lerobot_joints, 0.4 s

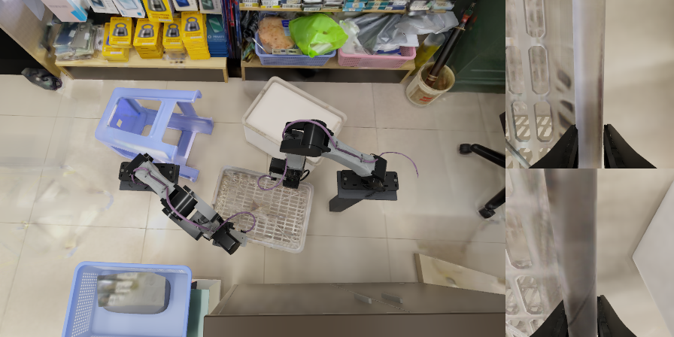R joints 78 150 49 11 1 -1, 55 -147 234, 1 -1 -100, 98 -19 2, 16. L joints -127 152 60 12 -6 -26, -197 111 239, -2 -21 -98, -98 19 -2, 16. Camera -284 -1 1507, 29 2 -96, 4 -100 -1
{"right_j1.pos": 78.0, "right_j2.pos": 150.4, "right_j3.pos": 49.3, "right_j4.pos": 10.7, "right_j5.pos": 1.0, "right_j6.pos": -1.1, "right_grip.pos": 18, "left_j1.pos": -127.4, "left_j2.pos": 151.9, "left_j3.pos": 60.2, "left_j4.pos": 12.3, "left_j5.pos": -6.4, "left_j6.pos": -25.9, "left_grip.pos": 18}

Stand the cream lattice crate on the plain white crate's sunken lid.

{"right_j1.pos": 77.9, "right_j2.pos": 145.2, "right_j3.pos": 47.7, "right_j4.pos": 7.1, "right_j5.pos": 0.0, "right_j6.pos": -1.2, "right_grip.pos": 0, "left_j1.pos": -128.0, "left_j2.pos": 146.8, "left_j3.pos": 57.7, "left_j4.pos": 9.3, "left_j5.pos": -6.6, "left_j6.pos": -25.1, "left_grip.pos": 0}
